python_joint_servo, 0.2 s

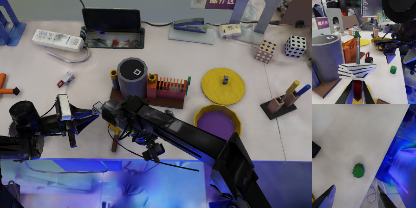R joints 55 130 114 -81 13 122, 273 7 62, 9 -23 -97, -92 -39 0, 56. L joints 8 104 34 54 80 18, 343 178 119, 30 -95 -6, -95 -30 -1, 15. Camera -11 8 840, 47 -2 -88, -2 -100 1
right.servo_j([0.965, 2.276, 1.994, -1.418, 0.230, 2.128])
right.gripper.move(0.056)
left.servo_j([0.137, 1.820, 0.595, 0.942, 1.389, 0.323])
left.gripper.move(0.015)

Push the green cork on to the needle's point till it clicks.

right.servo_j([0.964, 2.276, 1.994, -1.417, 0.229, 2.133])
left.gripper.move(0.000)
